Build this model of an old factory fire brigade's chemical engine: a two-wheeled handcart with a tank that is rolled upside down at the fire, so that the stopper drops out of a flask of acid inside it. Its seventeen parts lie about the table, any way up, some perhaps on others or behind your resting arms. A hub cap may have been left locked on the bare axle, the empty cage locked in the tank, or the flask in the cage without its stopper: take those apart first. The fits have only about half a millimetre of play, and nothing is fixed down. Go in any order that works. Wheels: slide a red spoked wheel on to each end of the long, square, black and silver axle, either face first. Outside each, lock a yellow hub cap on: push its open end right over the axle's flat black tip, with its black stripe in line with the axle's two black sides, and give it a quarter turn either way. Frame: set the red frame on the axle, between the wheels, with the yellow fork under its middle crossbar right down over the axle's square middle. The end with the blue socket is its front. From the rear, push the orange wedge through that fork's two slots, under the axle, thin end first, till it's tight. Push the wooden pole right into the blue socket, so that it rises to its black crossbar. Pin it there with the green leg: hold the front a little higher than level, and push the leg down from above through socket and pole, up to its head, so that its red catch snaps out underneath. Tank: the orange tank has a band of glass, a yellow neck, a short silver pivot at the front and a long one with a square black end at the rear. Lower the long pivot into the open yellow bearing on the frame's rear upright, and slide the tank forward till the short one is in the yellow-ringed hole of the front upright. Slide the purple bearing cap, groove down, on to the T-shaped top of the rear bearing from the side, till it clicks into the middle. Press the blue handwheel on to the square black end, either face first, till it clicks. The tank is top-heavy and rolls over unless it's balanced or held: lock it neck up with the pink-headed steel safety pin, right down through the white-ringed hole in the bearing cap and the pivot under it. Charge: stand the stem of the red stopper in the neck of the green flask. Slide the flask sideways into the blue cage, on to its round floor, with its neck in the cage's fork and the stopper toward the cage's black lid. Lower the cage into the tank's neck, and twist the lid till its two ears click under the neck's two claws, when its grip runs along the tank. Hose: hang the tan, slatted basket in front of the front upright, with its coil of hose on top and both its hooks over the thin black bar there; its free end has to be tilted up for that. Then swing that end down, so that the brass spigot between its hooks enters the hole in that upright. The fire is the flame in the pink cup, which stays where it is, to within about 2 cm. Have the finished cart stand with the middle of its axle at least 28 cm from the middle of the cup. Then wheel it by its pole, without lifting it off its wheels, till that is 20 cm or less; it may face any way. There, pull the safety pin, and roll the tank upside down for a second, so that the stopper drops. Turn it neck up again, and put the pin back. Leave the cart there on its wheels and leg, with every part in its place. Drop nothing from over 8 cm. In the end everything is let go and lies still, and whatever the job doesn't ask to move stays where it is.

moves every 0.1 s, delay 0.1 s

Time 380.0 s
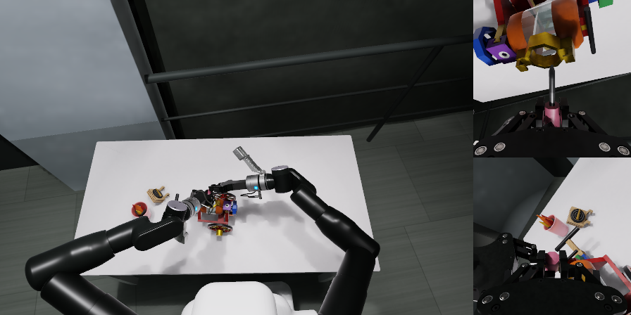C563 R478761355408538505467427440015e595737295 L476765351529577556590498456015e386700274

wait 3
L500500500499500500514
L500500500499500500509
L500499501500500500507
R501502501
R501502501
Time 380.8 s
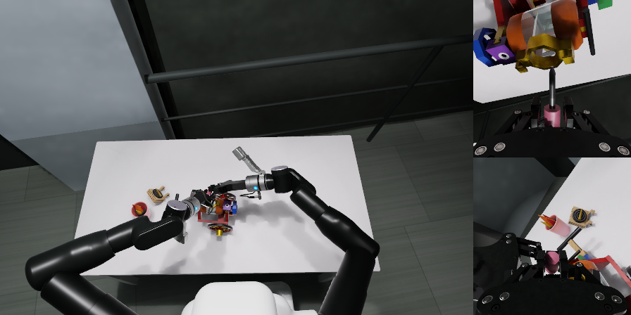C563 R477761354407537505467427440015e595737295 L476765351529578556590498456023e386700273

R501502501
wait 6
R499500500 L498495497
R499500499 L496491494
R499500499 L492486490499498500500
L489484489499496499500
R501495498503499501490 L486491496497492496500
R503490496507498501490 L484501501495487494500
